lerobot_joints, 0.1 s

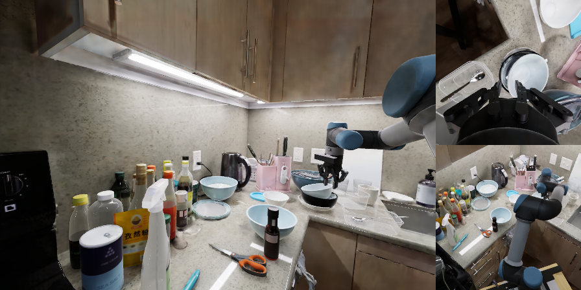R joints -222 -53 71 -116 -92 -132, 653 -410 146, 9 -12 -99, 100 2 9, 35. Camera 161 476 405, 88 -46 -10, -46 -89 3
{"j1.pos": -221.5, "j2.pos": -53.5, "j3.pos": 71.2, "j4.pos": -116.2, "j5.pos": -92.0, "j6.pos": -132.3, "grip.pos": 41}

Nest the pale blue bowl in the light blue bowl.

{"j1.pos": -221.4, "j2.pos": -53.5, "j3.pos": 73.1, "j4.pos": -119.1, "j5.pos": -92.0, "j6.pos": -132.1, "grip.pos": 41}
